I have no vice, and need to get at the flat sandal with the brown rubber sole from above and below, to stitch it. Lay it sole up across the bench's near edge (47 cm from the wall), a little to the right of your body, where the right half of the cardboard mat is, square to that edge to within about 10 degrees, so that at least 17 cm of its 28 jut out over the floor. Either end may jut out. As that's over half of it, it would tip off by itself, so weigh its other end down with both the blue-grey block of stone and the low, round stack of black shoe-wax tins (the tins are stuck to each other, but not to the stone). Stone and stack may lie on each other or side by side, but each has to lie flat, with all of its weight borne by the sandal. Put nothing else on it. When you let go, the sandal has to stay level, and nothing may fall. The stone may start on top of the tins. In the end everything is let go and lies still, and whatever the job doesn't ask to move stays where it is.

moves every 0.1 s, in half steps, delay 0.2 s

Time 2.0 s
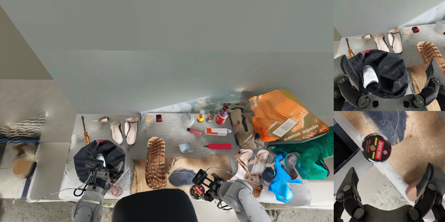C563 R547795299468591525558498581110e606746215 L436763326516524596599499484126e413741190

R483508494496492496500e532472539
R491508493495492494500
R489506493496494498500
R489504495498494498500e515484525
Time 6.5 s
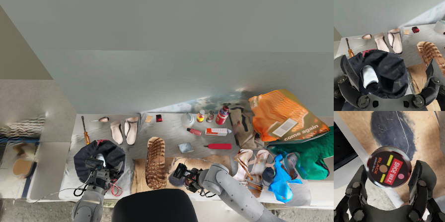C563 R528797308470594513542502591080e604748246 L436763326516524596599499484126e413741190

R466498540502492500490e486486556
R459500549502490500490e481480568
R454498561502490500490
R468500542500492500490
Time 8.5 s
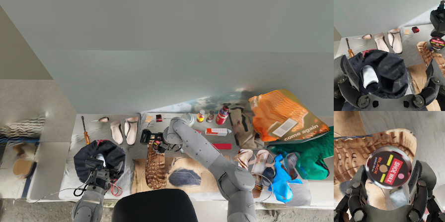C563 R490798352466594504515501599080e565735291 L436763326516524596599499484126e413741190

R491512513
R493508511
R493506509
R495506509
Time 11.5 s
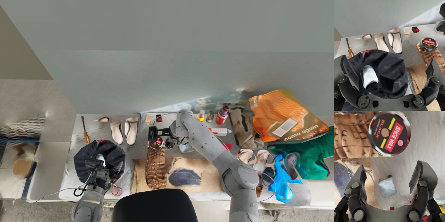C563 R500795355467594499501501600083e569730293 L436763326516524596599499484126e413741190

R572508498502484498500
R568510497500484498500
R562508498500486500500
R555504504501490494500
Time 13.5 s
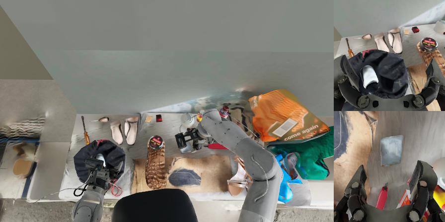C563 R530799353468594490474502596083e581701297 L436763326516524596599499484126e413741190

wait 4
R494522501500498500500
R488542499500496500500
R487548493
R492528497
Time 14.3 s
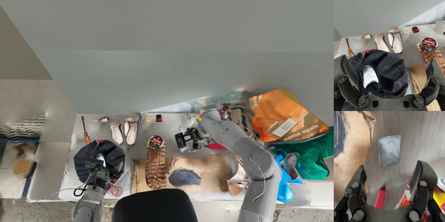C563 R529801354469595490473501596083e579701297 L436763326516524596599499484126e413741190

R494522499500498500500e475500509
R492522499e471498509
R502524498
R502520500500498498500
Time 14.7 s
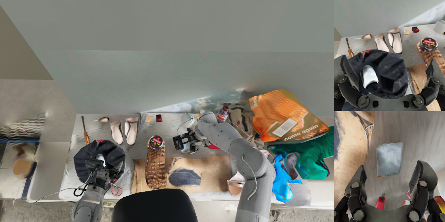C563 R527807353468594490471501596083e575705299 L436763326516524596599499484126e413741190

R498518498
R496516496e479500506
R498514496e477496506
R504514500
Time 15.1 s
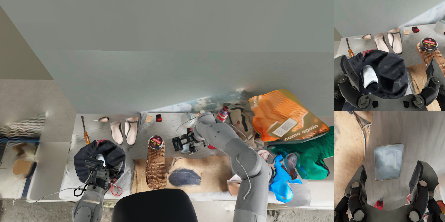C563 R526810354468594489470501596083e572706299 L436763326516524596599499484126e413741190

R504512502500498498500
R500510498
R500506496498498500460
R502504498498500500460e492496503
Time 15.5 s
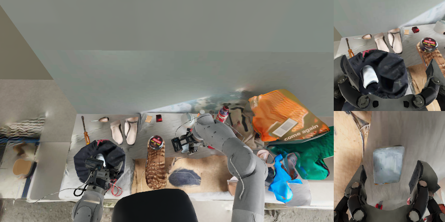C563 R526812354469594489470501595083e569706300 L436763326516524596599499484126e413741190

R502504498500500500460e492494503
R504502500502500498460
R504502500500500498460
R504502500500500500460
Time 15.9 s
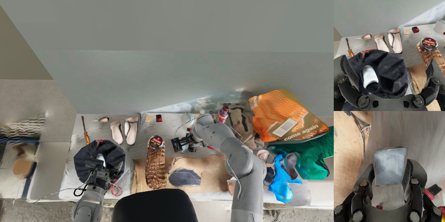C563 R525813354468594489469501595053e568705300 L436763326516524596599499484126e413741190

hold
hold
hold
hold
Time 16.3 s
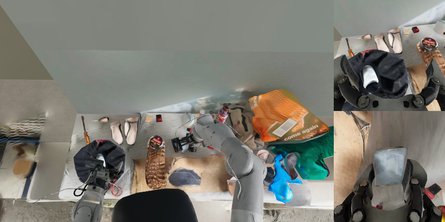C563 R526813354468594489470501595053e568704300 L436763326516524596599499484126e413741190

hold
R502454498
R502406498
R481388508502504500490
R465402512502510502490
R458442504500522502490
R462470506500532500490
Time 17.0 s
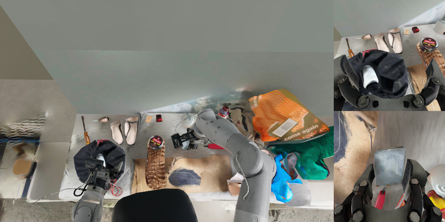C563 R525798353469595490473502596053e571694300 L436763326516524596599499484126e413741190

R460488502500536498490
R454492505502536500490
R450492503500536500490
R448492501500536500490
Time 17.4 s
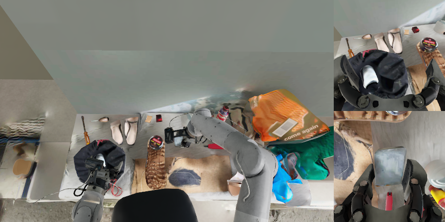C563 R517792355467594498497501600053e570687299 L436763326516524596599499484126e413741190

R444490504502536502490
R442492504500536502490
R444492504500536500490
R442492504500536502490e483512506
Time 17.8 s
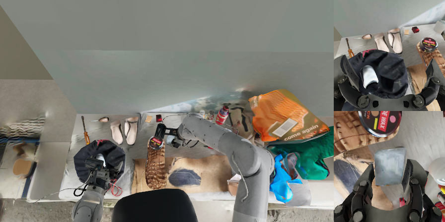C563 R507792355468594507526501597053e566685300 L436763326516524596599499484126e413741190

R442494500500536502490e485518506
R440494500498536502490
R442494500498536502490
R450496503500534502490
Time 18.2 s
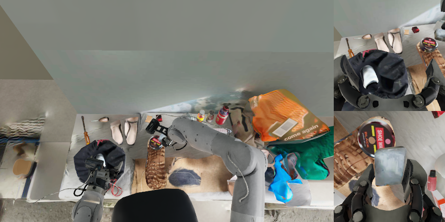C563 R497791356472595516552501585053e562687301 L436763326516524596599499484126e413741190

R470496501500520502490
R478506500500510502490
R484514504500508502490
R484516500
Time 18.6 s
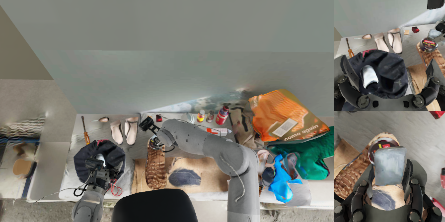C563 R490791356475595521568501574053e557689301 L436763326516524596599499484126e413741190

R486510501500504502490
R488508503
R488508503502504502490
R488508503
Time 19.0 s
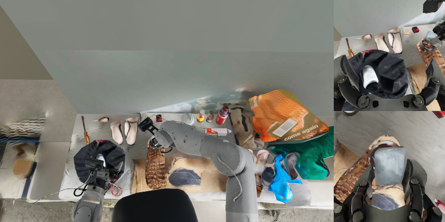C563 R488794356476595522570501571053e555691302 L436763326516524596599499484126e413741190

R488506501500504500490
R490504501
R492502501e502512502
R494498503e504510502
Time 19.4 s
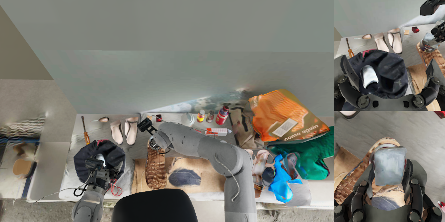C563 R487796356477594523572501570053e553693302 L436763326516524596599499484126e413741190

R494498501
R496498500
R496498502
R496498502
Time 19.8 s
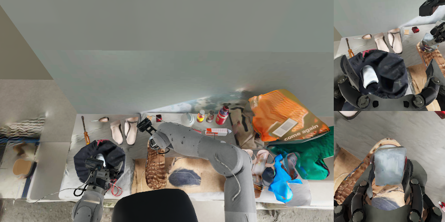C563 R486796356477594523572501569053e554694302 L436763326516524596599499484126e413741190

R496498502
R496498500
R496498500
R496498500
R496498500
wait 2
R498498500500500502526
R498498500500500502526
R500500500500500500522
R500500498500500500506
hold
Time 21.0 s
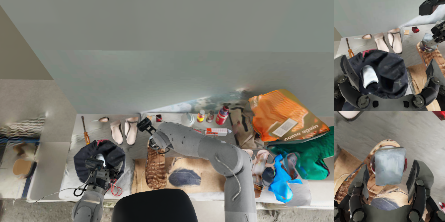C563 R486796357476594523572501569072e554694302 L436763326516524596599499484126e413741190

hold
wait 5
R514476476500502500540
R529450451498506500540
R519462454498518500535
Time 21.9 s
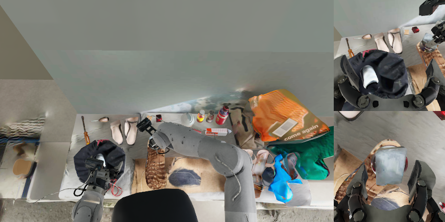C563 R487795356476594524573501569084e555694302 L436763326516524596599499484126e413741190

R503490470498530498517
R493512469496532498507
R491518467496534500500e502536504
R490524461496534500500e502544504
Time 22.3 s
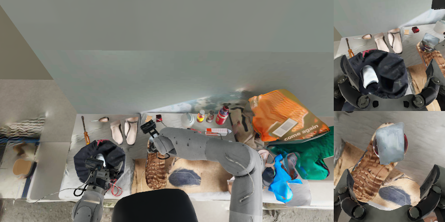C563 R490790349481595526582501558124e560688301 L436763326516524596599499484126e413741190

R488526459496534500500
R491516473496518500500
R489514475496516502500
R494514479498522500500
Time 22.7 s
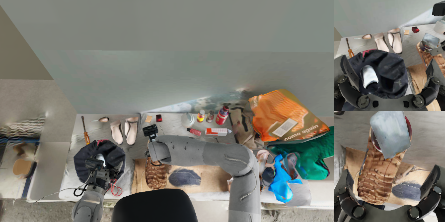C563 R489793343489595529594501533126e560696302 L436763326516524596599499484126e413741190

R493518473496520500500e486514501
R492510483498512500500e482494502
R499506492500508498500
R499508492500510498500
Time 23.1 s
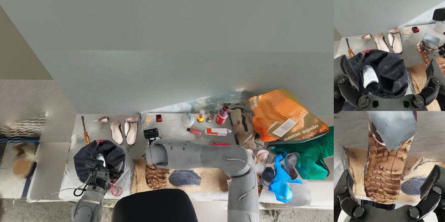C563 R488796338492596528598502520126e559700302 L436763326516524596599499484126e413741190

R497510488498512500500
R495510486498510500500
R499508492500510498500
R499506494502510498500
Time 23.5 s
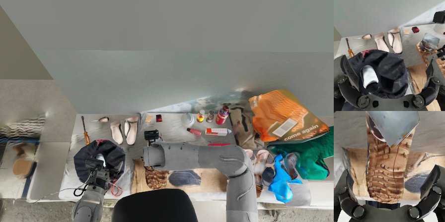C563 R487797336495596528599502512126e557699302 L436763326516524596599499484126e413741190

R502504496502506498500
R502504498
Re492488499
Re492488499
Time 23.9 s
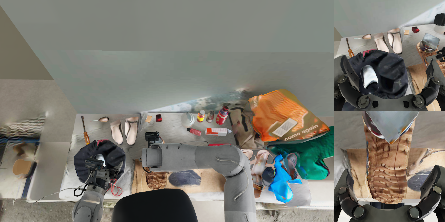C563 R487798335497596528600502506126e554698302 L436763326516524596599499484126e413741190

hold
hold
hold
hold
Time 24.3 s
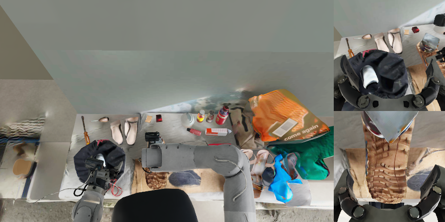C563 R487798335497596528600501506126e553697302 L436763326516524596599499484126e413741190

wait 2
R499522506
R497538510
R501546506
R500528502e474492499
R500522502e470482497
R503518512
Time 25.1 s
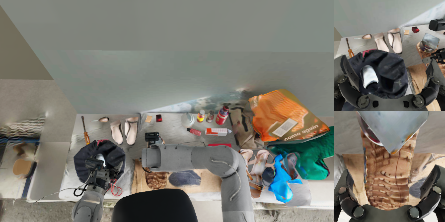C563 R487805336497596528600502506126e550699302 L436763326516524596599499484126e413741190

R505520510
R500520502
R500518498e477492496
R500516500e476488497
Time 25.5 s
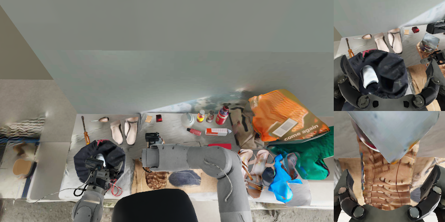C563 R487808338497596529600501506126e546698302 L436763326516524596599499484126e413741190

R505510508
R505510506
R500512500
R498510498498500500460
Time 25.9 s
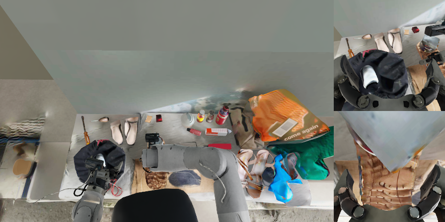C563 R487811339497596529600501506126e542697301 L436763326516524596599499484126e413741190

R500506498498500500460e492496499
R500502498500500500460e494494499
R500502500500500500460
R500502500500500500460
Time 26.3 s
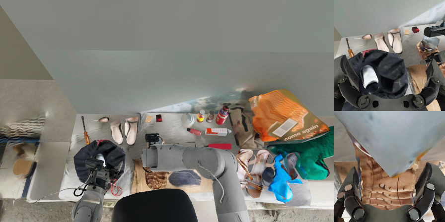C563 R486812338497596528600501506106e542698301 L436763326516524596599499484126e413741190

R500502500500500500460
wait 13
R500490498
R502480498
R517480486
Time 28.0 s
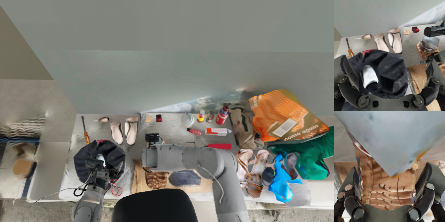C563 R487812338497596528600501506106e541697301 L436763326516524596599499484126e413741190

R530482479
R544490463
R550494457e536468500
R535496468e516470498
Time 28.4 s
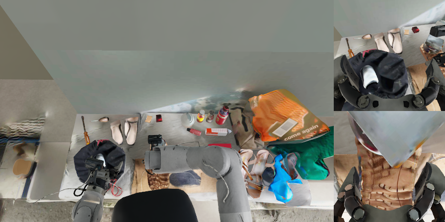C563 R491809334497596528600501505106e546694301 L436763326516524596599499484126e413741190

R539496470
R548496463
R550498461500502500490
R550498459
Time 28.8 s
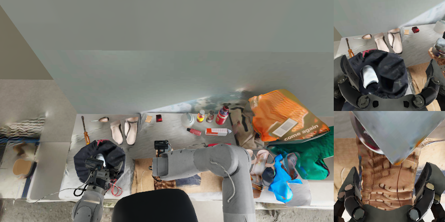C563 R499809327497596528600501506105e551689301 L436763326516524596599499484126e413741190

R554498454e530478495
R550498457e523478494
R552498458
R554498456500502500490
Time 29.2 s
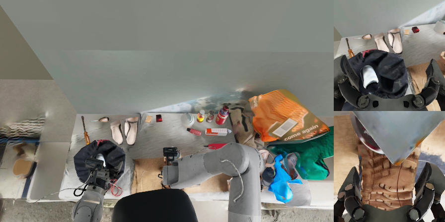C563 R508809320497596528600502504105e558686301 L436763326516524596599499484126e413741190

R550498457
R550498457
R552498454
R548500457
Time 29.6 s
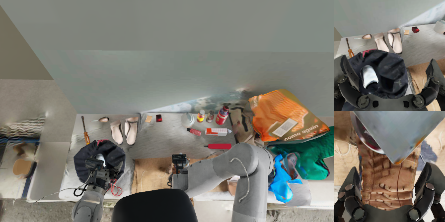C563 R519808310497596528600502504105e566684299 L436763326516524596599499484126e413741190

R550500457500502500490
R553498452
R550500455
R550500455e547504485
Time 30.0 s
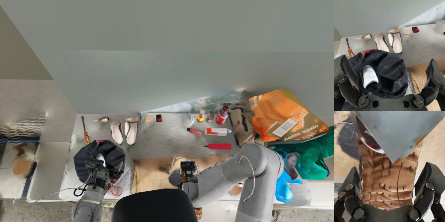C563 R528808303497596529600502503105e572683298 L436763326516524596599499484126e413741190

R555498452e550506483
R550500455498502498490
R542500459
R537500466
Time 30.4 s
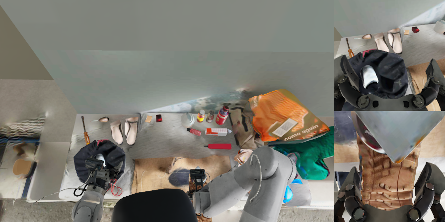C563 R540808293498596529600502503105e581683295 L436763326516524596599499484126e413741190

R533498468
R528498475
R522500480500502500490
R515500486
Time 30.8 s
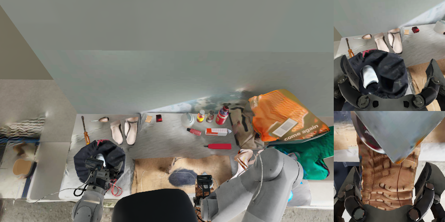C563 R547808287498596529600501503105e585683293 L436763326516524596599499484126e413741190

R511502489
R509504489
R511506487
R509506487e514508495
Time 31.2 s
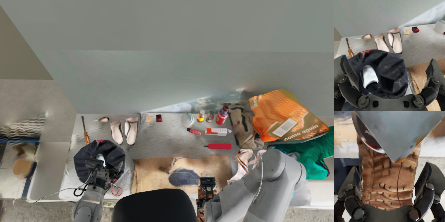C563 R549808285498596529600501502105e586683292 L436763326516524596599499484126e413741190

R507510489e512512497
R507514491
R503514494
R504508496
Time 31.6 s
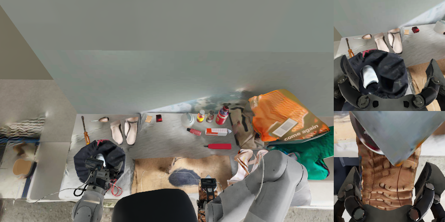C563 R550810284498596529600502502105e588684292 L436763326516524596599499484126e413741190

R504504498
R504502500
R504502500
R504502500
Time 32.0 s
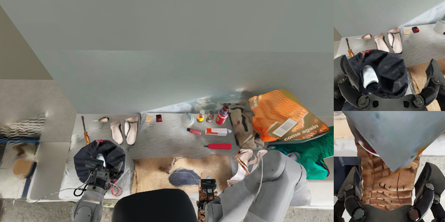C563 R550811283498596529600502502105e588686292 L436763326516524596599499484126e413741190

R504502500
R504502500
R504502500
R504502500
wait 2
R502500500500500500522
R500498500500500500522
R498498500500500500519
R494498501
R492498501
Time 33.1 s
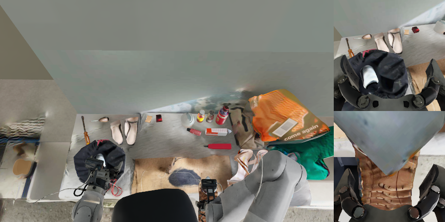C563 R551811283499596529600501501122e588686292 L436763326516524596599499484126e413741190

R492498501
R492498501
R492498499
R492496499
R492496499
R492498499
R492498499
R492498499
R492498499
R492498499
R492498499
R494498499
R496498498
hold
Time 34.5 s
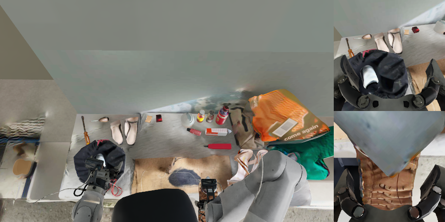C563 R551811284499596529600501501126e588686292 L436763326516524596599499484126e413741190

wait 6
R500490500496500500500
R500480500492500501500
R502466504488500499500
R502458502484500500500
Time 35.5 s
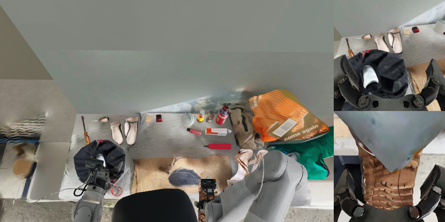C563 R550810283498596526600502502126e588683291 L436763326516524596599499484126e413741190

R503444506482500500500
R503436508480500498500
R501458512490500499500
R499484514e507486487
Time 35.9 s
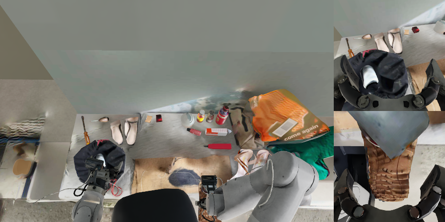C563 R550801281498599511600502501126e588671286 L436763326516524596599499484126e413741190

hold
hold
hold
hold
